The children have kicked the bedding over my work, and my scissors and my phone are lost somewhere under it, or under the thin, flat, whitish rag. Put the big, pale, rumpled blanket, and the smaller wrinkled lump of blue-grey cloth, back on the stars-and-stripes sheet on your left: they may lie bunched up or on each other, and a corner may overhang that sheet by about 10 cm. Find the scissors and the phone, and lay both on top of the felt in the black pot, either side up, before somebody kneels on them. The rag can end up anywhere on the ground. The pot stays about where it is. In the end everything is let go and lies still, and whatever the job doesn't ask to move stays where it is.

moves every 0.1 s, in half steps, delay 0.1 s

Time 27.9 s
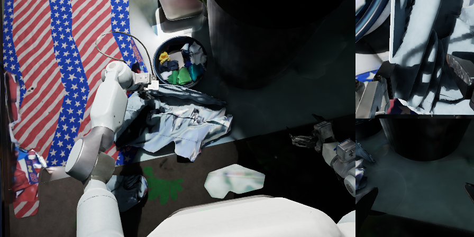C575 R578738303466561571590499544102e627641178 L433778345519598511500511401050e419666256

L497490485500500500466
L500490488500500500474
L504492493500500500468
L507492497500500498474
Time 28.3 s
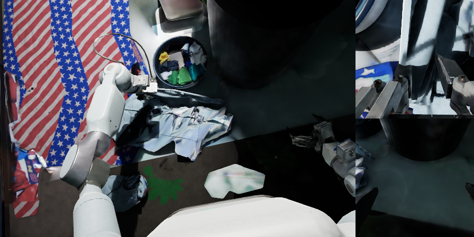C575 R578738303466561571590499544102e627641178 L432776342519598509500510400026e416667253

L508496502500500498476
L506498501500500498476
L505498503500500498477
L505498503
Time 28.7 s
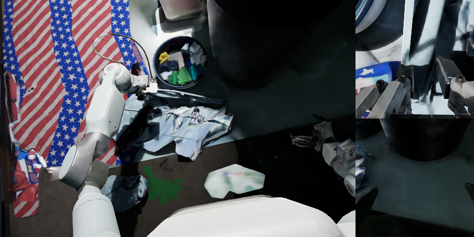C575 R578738303466561571590499544102e627641178 L432776342519598509499509400024e415667252

L505498503
L505498503
L505498503
L504498503
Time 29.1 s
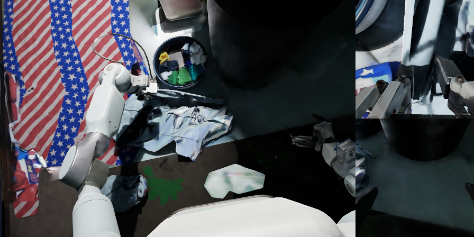C575 R578738303466561571590499544102e627641178 L432776342519598509499509400024e415667252

L504498503
hold
hold
hold
